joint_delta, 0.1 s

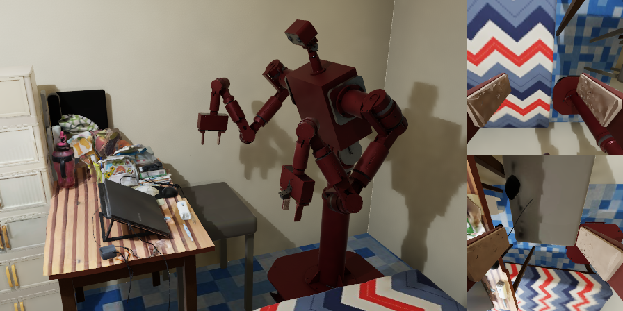R joints 158 -94 -64 -111 -32 140 46, 481 -414 148, 12 -3 -99, -99 0 -12, 74. L joints 21 78 -68 -111 -39 139 -42, 477 408 153, 11 -2 -99, 0 -100 2, 74. Base. Camera 1148 1575 841, -35 -87 -34, -93 37 0

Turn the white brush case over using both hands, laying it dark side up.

B509504500
